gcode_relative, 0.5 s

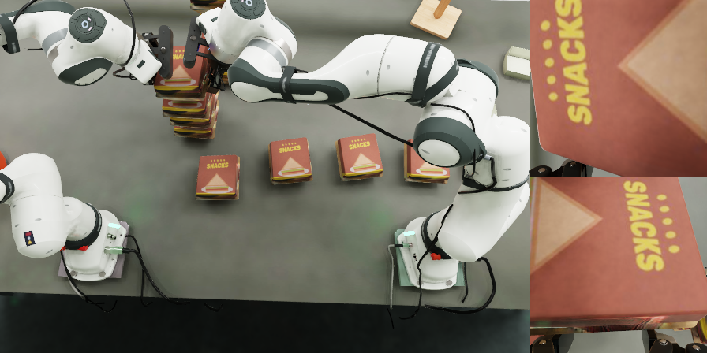R 385 145 325, 14 34 -93, 99 -11 11, 64. L 420 294 321, 38 -13 -92, -93 -1 -38, 34. Camera -222 -20 1242, 33 1 -94, 3 -100 0

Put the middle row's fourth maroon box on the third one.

T1 G91 G1 X0.8 Y-4.4 Z-14.9 A0.0 B0.1 C0.0 S64.2
T2 G91 G1 X0.5 Y9.5 Z-13.8 A0.0 B0.0 C0.0 S33.0
